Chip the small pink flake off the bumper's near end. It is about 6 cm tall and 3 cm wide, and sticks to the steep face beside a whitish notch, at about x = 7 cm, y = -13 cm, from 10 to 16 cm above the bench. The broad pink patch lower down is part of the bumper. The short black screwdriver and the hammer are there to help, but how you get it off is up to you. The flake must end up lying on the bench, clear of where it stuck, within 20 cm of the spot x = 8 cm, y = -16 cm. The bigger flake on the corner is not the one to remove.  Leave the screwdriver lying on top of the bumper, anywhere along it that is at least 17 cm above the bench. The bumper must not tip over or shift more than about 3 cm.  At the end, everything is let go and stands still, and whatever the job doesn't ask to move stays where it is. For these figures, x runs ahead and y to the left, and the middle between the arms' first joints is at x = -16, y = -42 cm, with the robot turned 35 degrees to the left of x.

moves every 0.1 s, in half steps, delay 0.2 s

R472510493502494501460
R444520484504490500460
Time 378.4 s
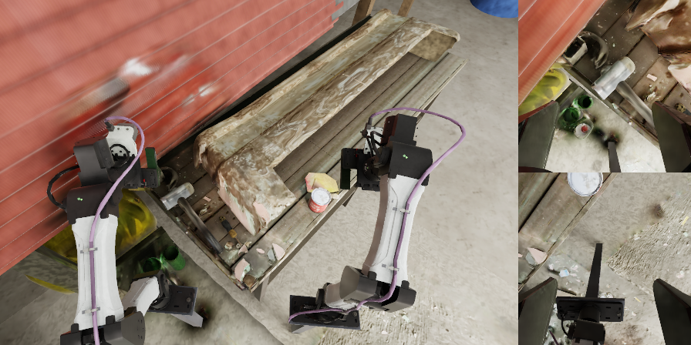C557 R573665345501588547600500497087 L426666356505556583600498495087

R423526477508486502469
R418516474513486501492
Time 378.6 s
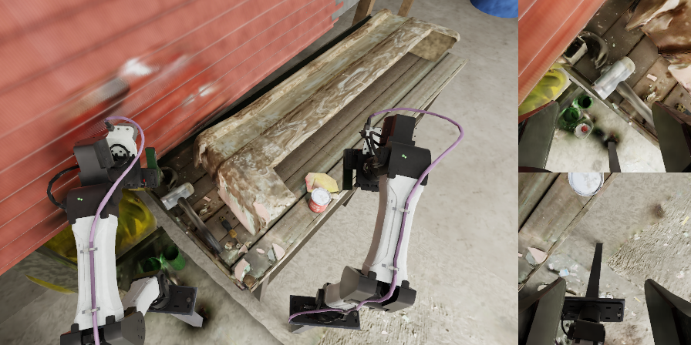C557 R571667345500589546600501499060 L426666356505556583600498495087

R425510478518490501495
R427512484516492500500
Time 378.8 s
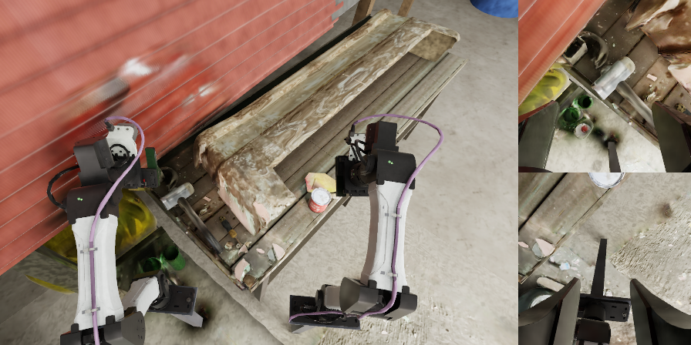C557 R564670342495589545600502506043 L426666356505556583600498495087

R428518484513494501500
R427520486513494501500
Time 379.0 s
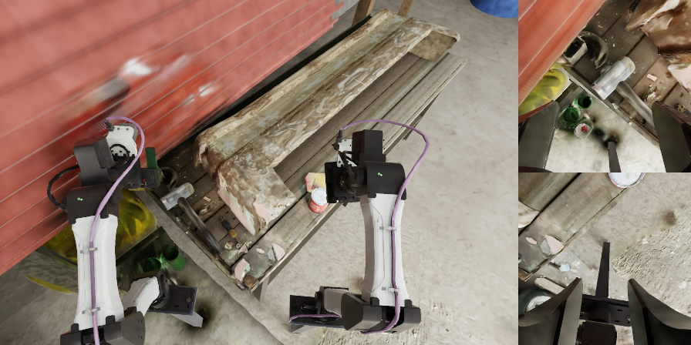C557 R557671340492588547599503512041 L426666356505556583600498495087

R429520487515494502500
R429518487515496502500
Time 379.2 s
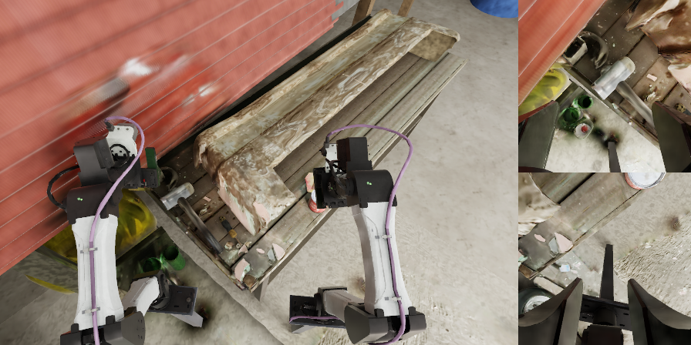C557 R549674338489587548599503517041 L426666356505556583600498495087

R431516488517496503500
R430516490517498503500
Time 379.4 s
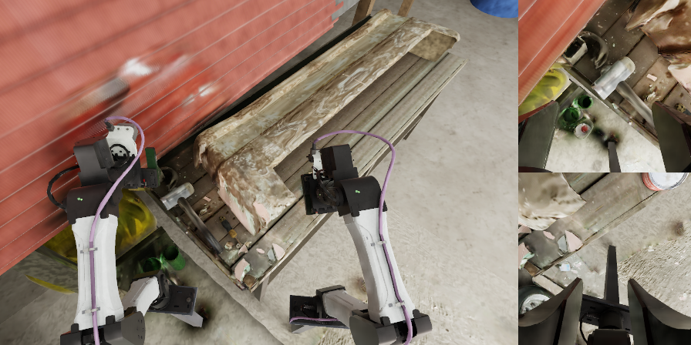C557 R541677335485586549597503524041 L426666356505556583600498495087

R430518490517498503500
R429516492516498504500
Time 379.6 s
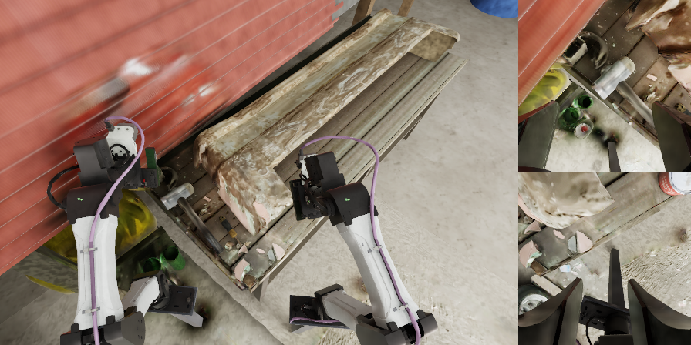C557 R536679334483585549596503527041 L426666356505556583600498495087

R431516493518498505500
R431516493518498505500
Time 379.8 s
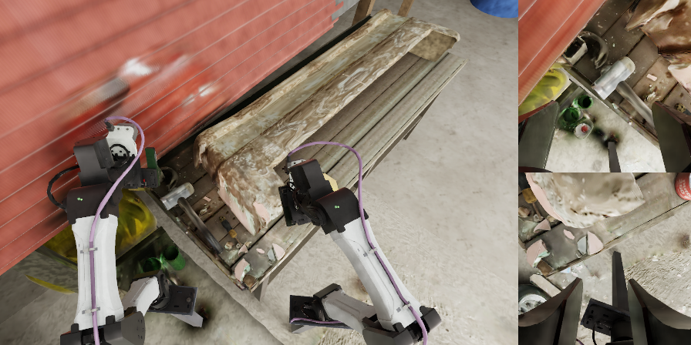C557 R527682331480584550594503533041 L426666356505556583600498495087

R428516493518498505500
R428514493518498508500
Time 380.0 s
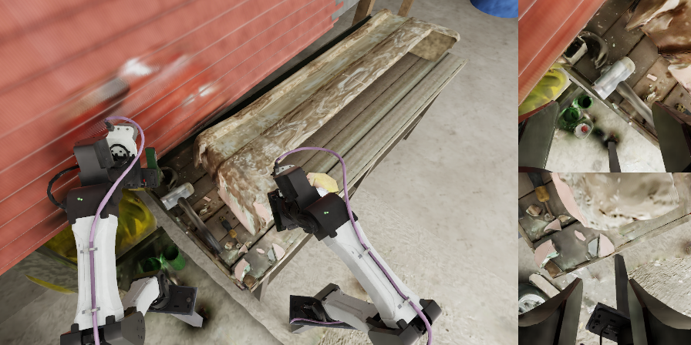C557 R523684329478584550593503536041 L426666356505556583600498495087

R426516497517498507500
R423520498515498506500
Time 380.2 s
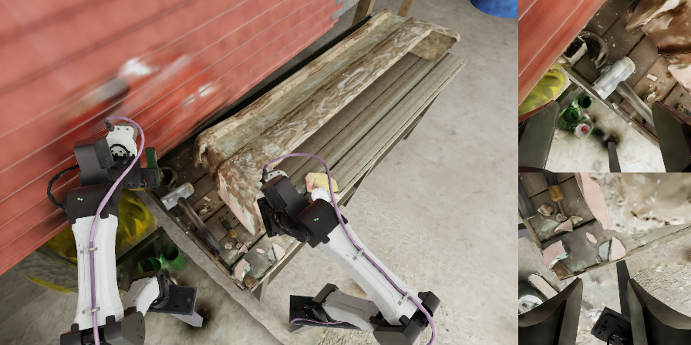C557 R516686327475582551591502541041 L426666356505556583600498495087

R420522498516496504500
R421532501516496504500
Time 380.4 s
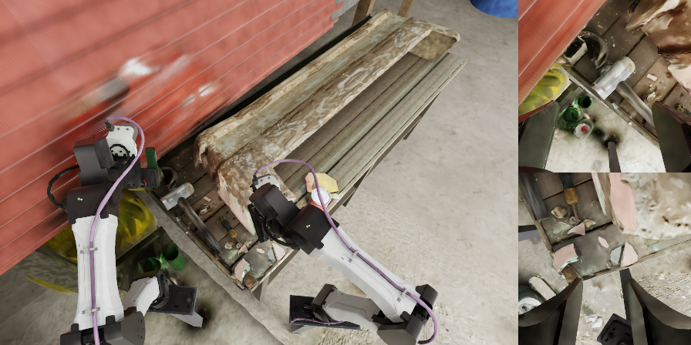C557 R508688325471580552589503545041 L426666356505556583600498495087

R422536504515496506500
R432532510513498505500
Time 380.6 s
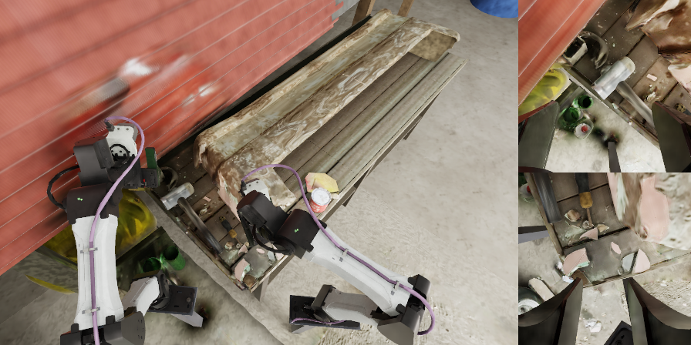C557 R502691323469579552587502549041 L426666356505556583600498495087

R435538521513496505500
R439546527515496506500
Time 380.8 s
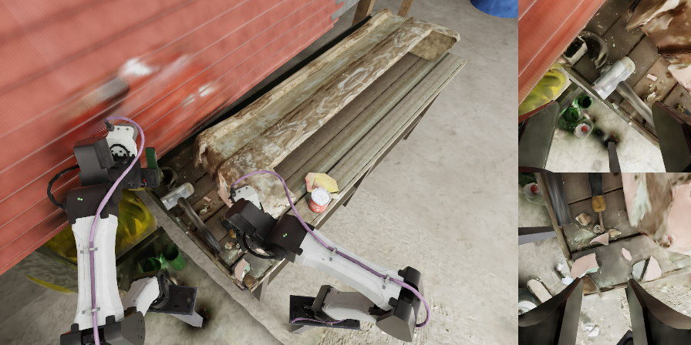C557 R498694322467579553586501551041 L426666356505556583600498495087

R452542528513496505500
R460550535513496505500
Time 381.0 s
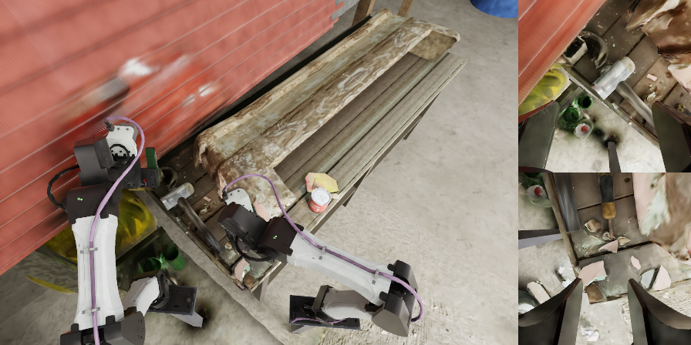C557 R493697323465578553585502553041 L426666356505556583600498495087

R464552546513494505500
R469552547511494504500
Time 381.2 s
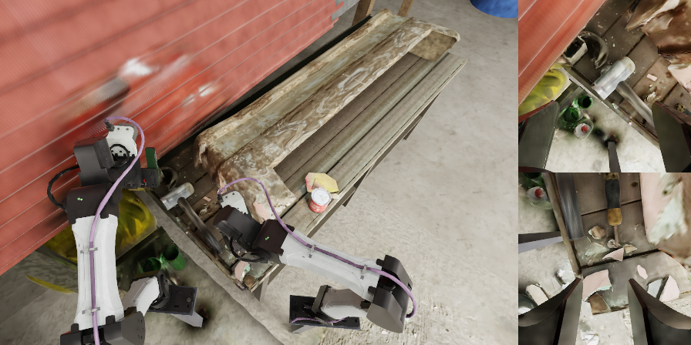C557 R489703324464577553584502554041 L426666356505556583600498495087

R472558553511492504500
R470556552509490508500
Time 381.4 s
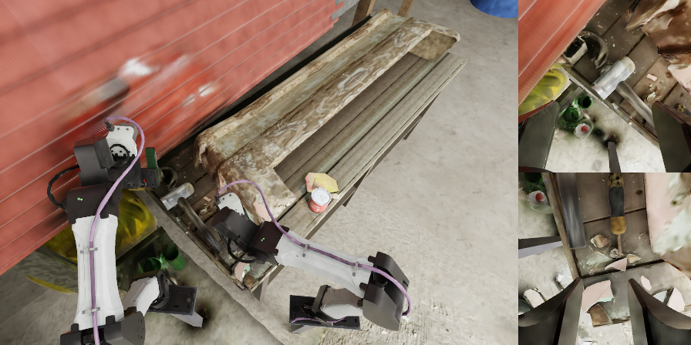C557 R488707326464576554583501555041 L426666356505556583600498495087

R471556550509490508500
R475538536508490507500
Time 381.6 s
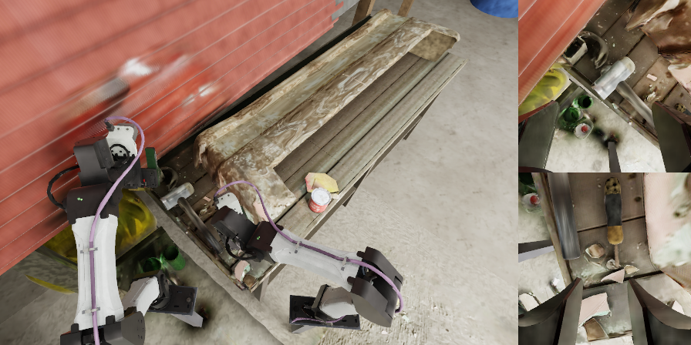C557 R486713330464575555583499556041 L426666356505556583600498495087

R475528532508490507500
R476522530507492508500
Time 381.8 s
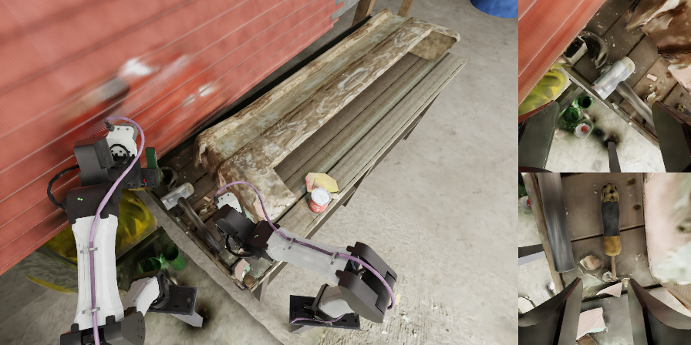C557 R486717332463575555582499557041 L426666356505556583600498495087

R481526529506494506500
R489530524503494502500
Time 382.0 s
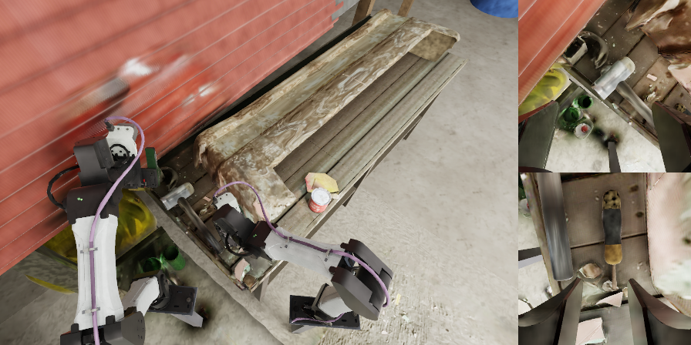C557 R484719335460573556581500558041 L426666356505556583600498495087

R489524519503494502500
R489520519502494504500
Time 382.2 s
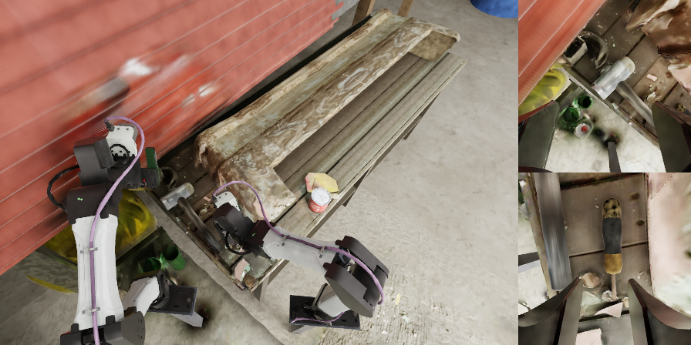C557 R483722336460573556581499559041 L426666356505556583600498495087

R493520517502494504500
R494522515
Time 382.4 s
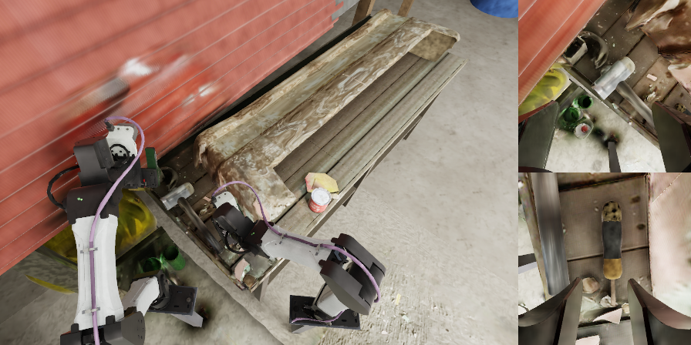C557 R483723337459573556580499559041 L426666356505556583600498495087

R494522515
R493518512
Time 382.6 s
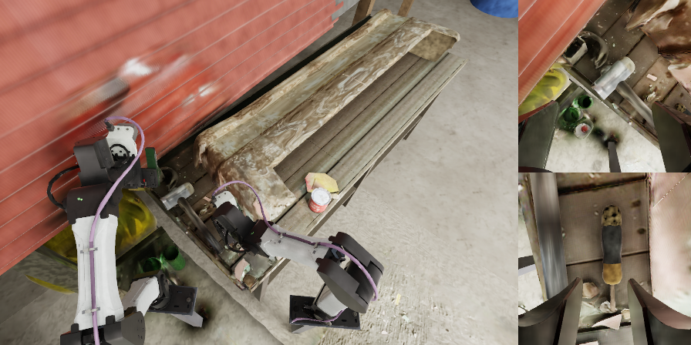C557 R482724338459572556580500560041 L426666356505556583600498495087

R497514510
R498508508
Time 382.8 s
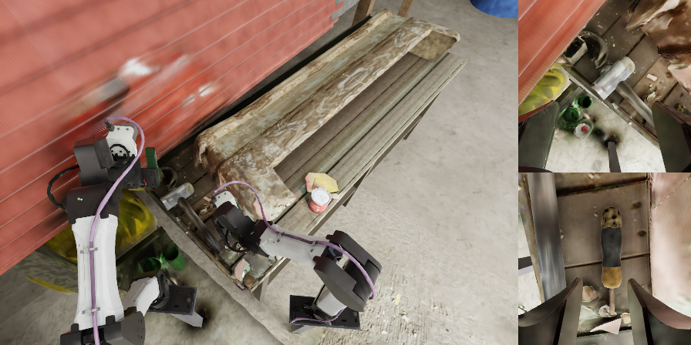C557 R482726339458572555580500560041 L426666356505556583600498495087

R500508504
R500508504
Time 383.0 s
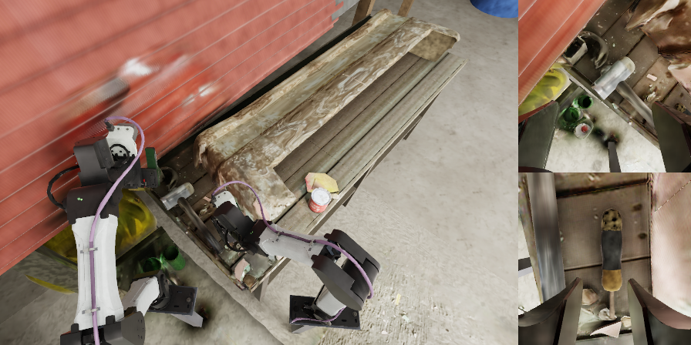C557 R482726339458572555580500561041 L426666356505556583600498495087

R500508504
R501508503
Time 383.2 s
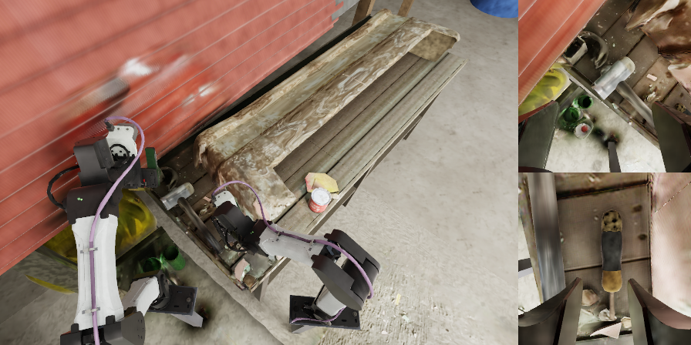C557 R481726340457571556579500561041 L426666356505556583600498495087

R502506501
hold
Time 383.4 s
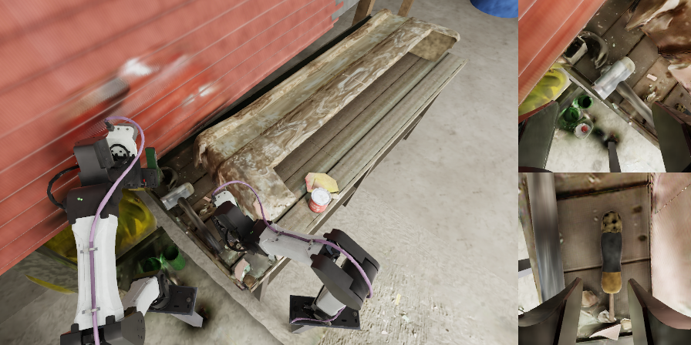C557 R482726340457571555579500561041 L426666356505556583600498495087

hold
hold
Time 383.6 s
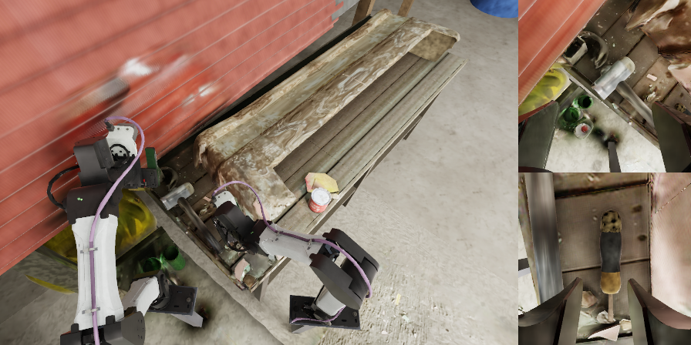C557 R482727340457572555579500561041 L426666356505556583600498495087

hold
hold
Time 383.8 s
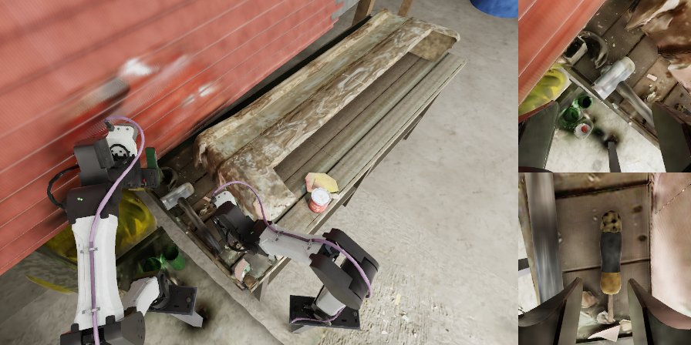C557 R482727340457571555579500561041 L426666356505556583600498495087

R498514508502502497500
R495528513504506493500
R494538519505508491500
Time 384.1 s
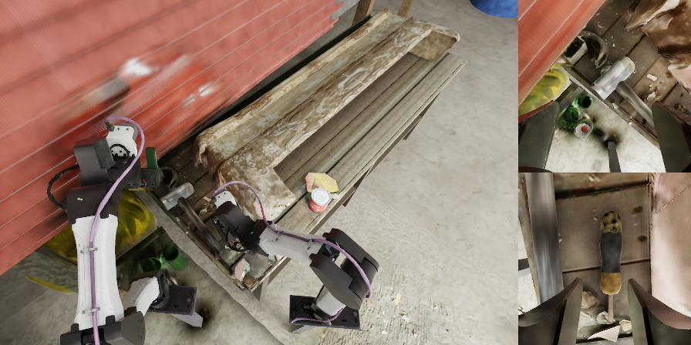C557 R481727340457571555579500561041 L426666356505556583600498495087

R493534524508510493500
R492512523511510497500
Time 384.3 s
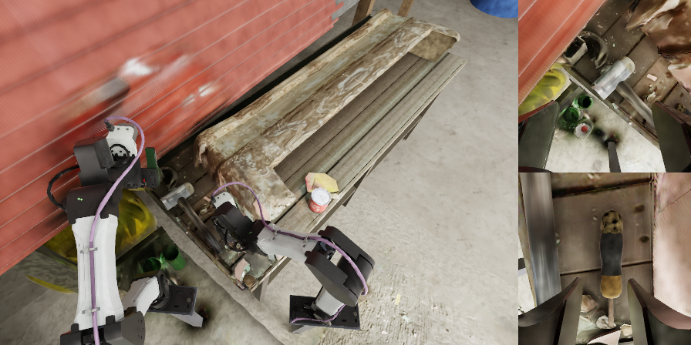C557 R481730340459573554579499561041 L426666356505556583600498495087

R491504525512508500500
R492504523511508501500
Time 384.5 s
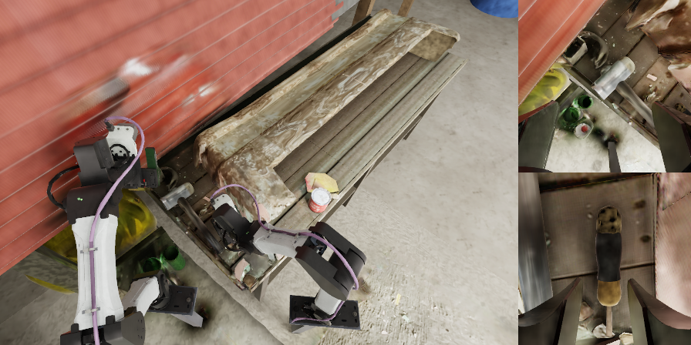C557 R481735341462574555580497560041 L426666356505556583600498495087

R493508521509508500500
R494504515507506499500
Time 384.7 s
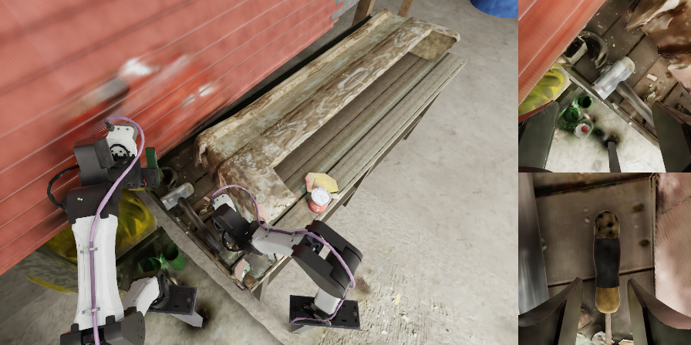C557 R481736342461573556580497560041 L426666356505556583600498495087

R497504514507506499500
R497502514507506499500
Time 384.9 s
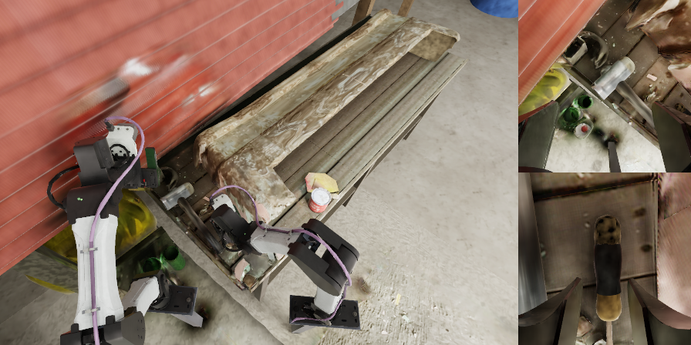C557 R480737343462573556580496560041 L426666356505556583600498495087

R497508514507506499500
R499510513505506499500
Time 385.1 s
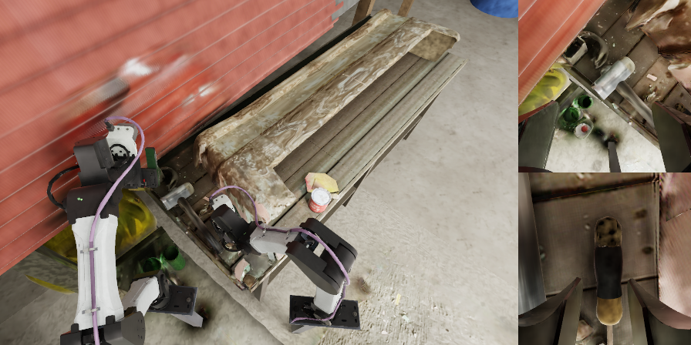C557 R480738343461573557580496560041 L426666356505556583600498495087

R500508512505506499500
R503502511505506499500
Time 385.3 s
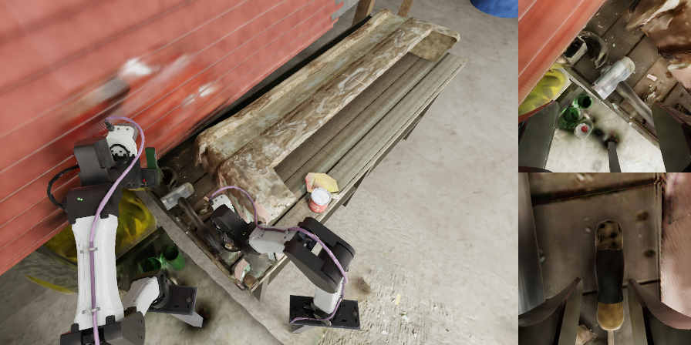C557 R479739344461573557580497559041 L426666356505556583600498495087

R504500509505506499500
R507500508505506496500
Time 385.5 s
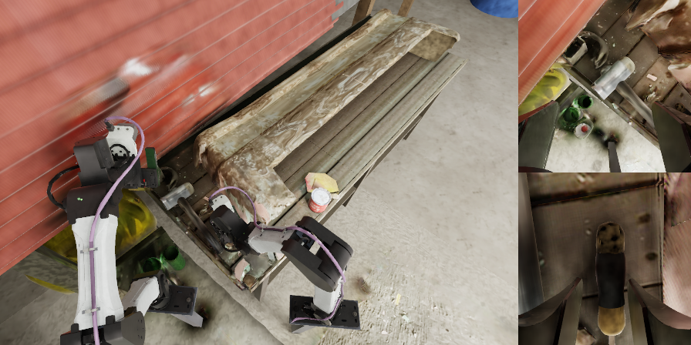C557 R479740344461572557580497559041 L426666356505556583600498495087

R507500508505506496500
R508500507505506496500
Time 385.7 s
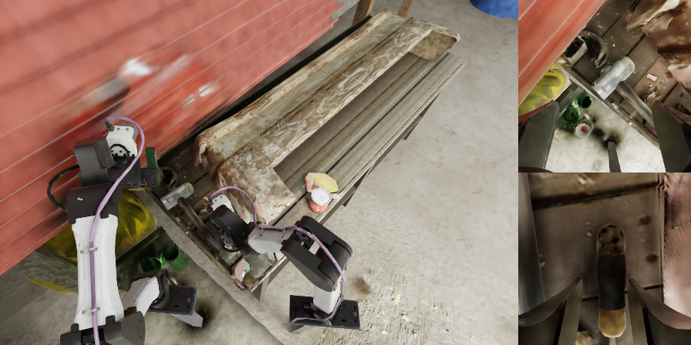C557 R479740344460572557580497559041 L426666356505556583600498495087

R506500506504504498500
R504500505
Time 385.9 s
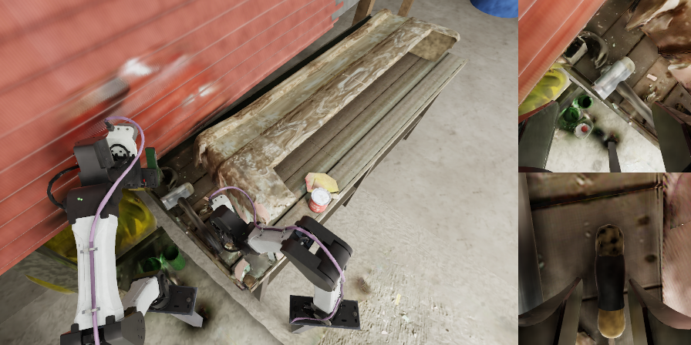C557 R479740345461572558581496559041 L426666356505556583600498495087

hold
hold
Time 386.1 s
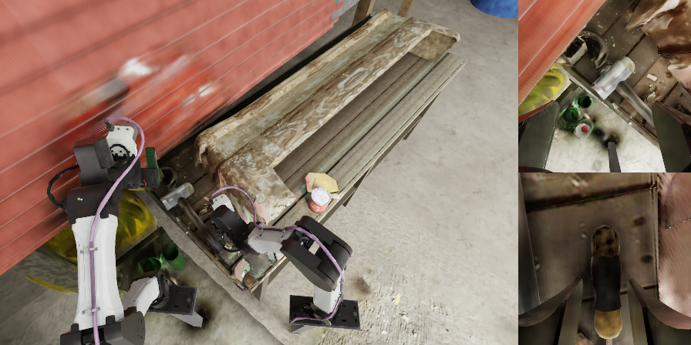C557 R479740345462571559581495558041 L426666356505556583600498495087

hold
hold
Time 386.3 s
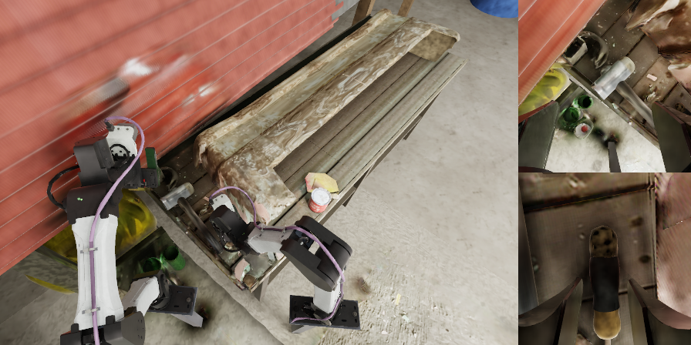C557 R479739345463571560582494557041 L426666356505556583600498495087

hold
R499500497498500499460
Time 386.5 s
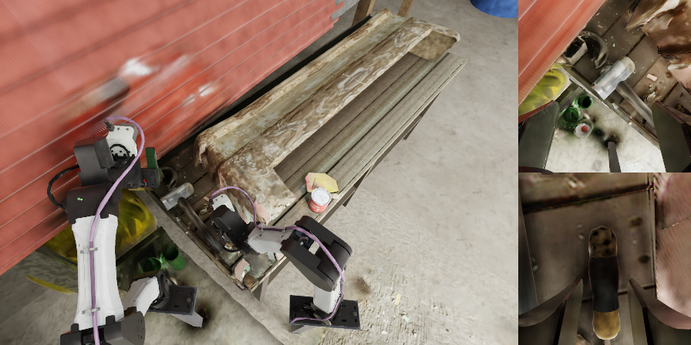C557 R480739345463571560582494557041 L426666356505556583600498495087

R499500497498500499460
R499500497500500500476
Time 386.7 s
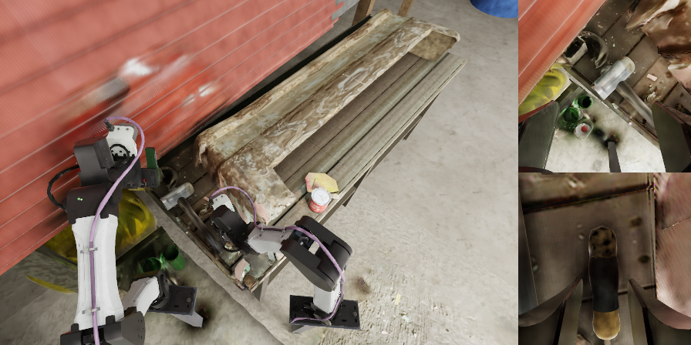C557 R480740345463571560582494557025 L426666356505556583600498495087

R499500497498500499476
R501500498498500499476
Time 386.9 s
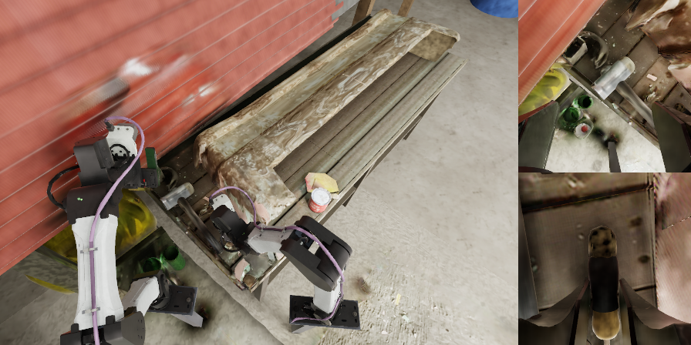C557 R480740345463571560582494557025 L426666356505556583600498495087

R501462494
R503424490
R503384490
R498346496
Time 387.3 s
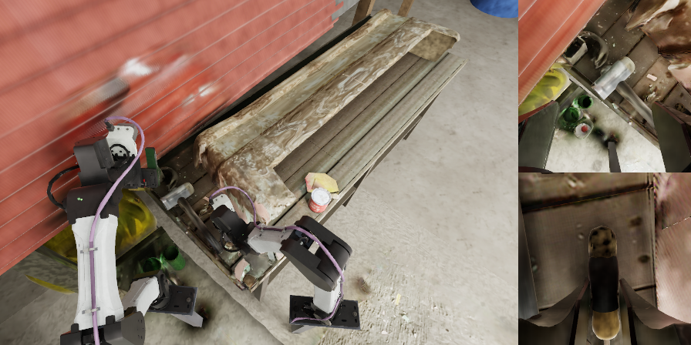C557 R480739345464572559582494557025 L426666356505556583600498495087

R489324507504502509490
R495326509503504506490
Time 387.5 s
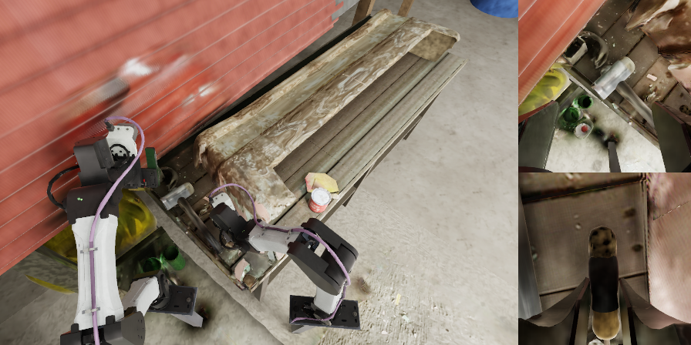C557 R481730345465573558582493558025 L426666356505556583600498495087

R507340508
R517348510497504501490
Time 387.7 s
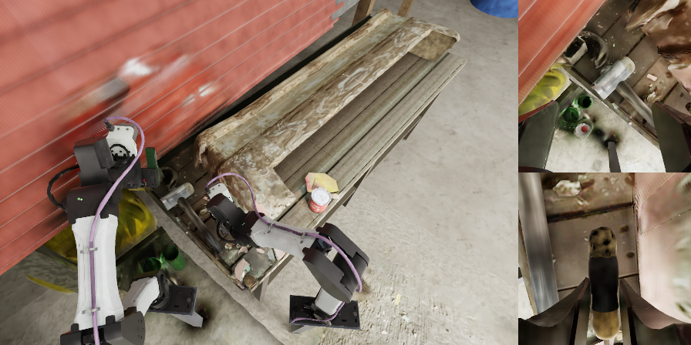C557 R479720346463571560582494557025 L426666356505556583600498495087

R531354522496504502490
R542354535498506503490
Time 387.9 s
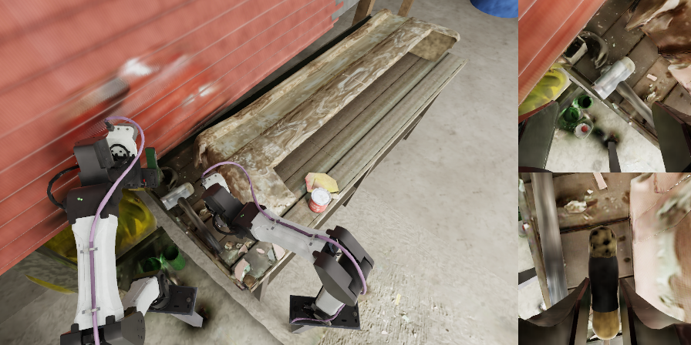C557 R477707348463571560582494557025 L426666356505556583600498495087

R554366551497504505490
R557378558495498504490
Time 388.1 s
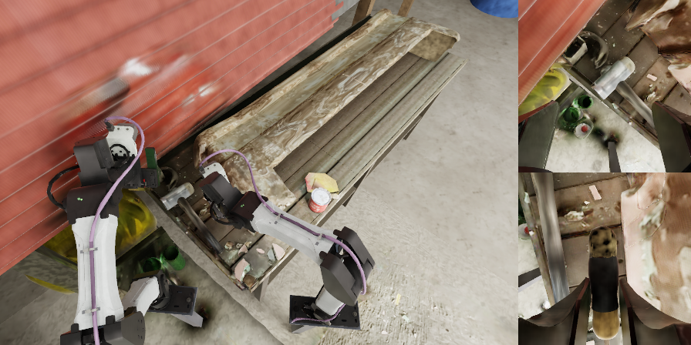C557 R478699351465571561584495555025 L426666356505556583600498495087

R555412557494494503490
R548446553493492501490
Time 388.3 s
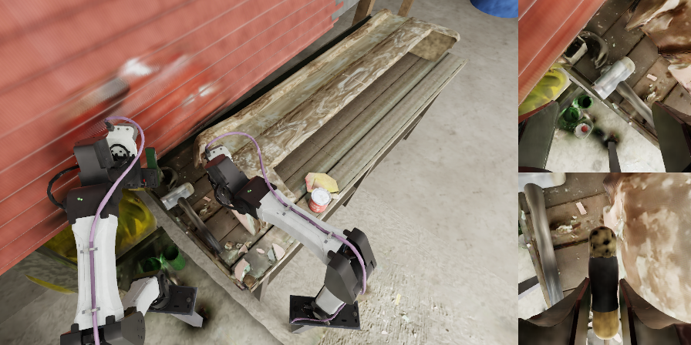C557 R484685359466569564586496550025 L426666356505556583600498495087

R537474540489488499490
R533486544491488500490
